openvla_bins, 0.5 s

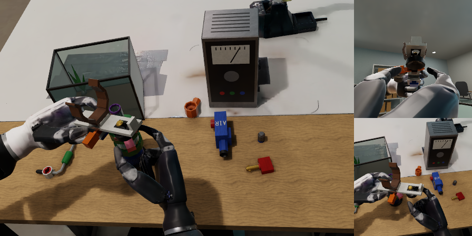R -82 35 597, -71 -67 -23, 49 -70 51, 45, tips -19 70 181, -20 137 190, -26 87 129, -44 91 126, -64 96 121. L -144 5 618, 80 6 -60, 46 -71 54, 31, tips 10 95 158, 9 156 163, 19 114 109, 37 109 105, 54 114 103. Camera 710, -14 -63 -76

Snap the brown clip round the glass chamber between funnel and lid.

113 114 124 128 125 128 151 128 127 128 128 128 128 128 128 128 128 128 128 128 128 128 128 128 128 128 128 128 0 128 128 128 128 128 128 128 128 128 128 128 128 128 128 128
